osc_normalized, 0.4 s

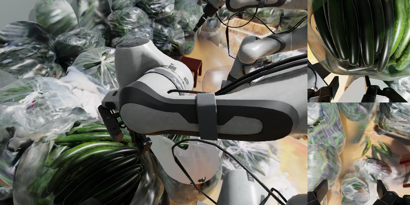R 351 -534 900, 49 0 -87, 0 -100 0, 88. L 333 373 830, 0 9 -100, 80 -60 -6, 51. Camera 166 634 1332, 28 -66 -70, -92 -38 0

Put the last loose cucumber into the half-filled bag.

[0.000, 0.000, 0.000, 0.000, 0.000, 0.000, -1.00, 0.161, 0.502, -0.111, -0.013, -0.007, 0.039, -0.17]
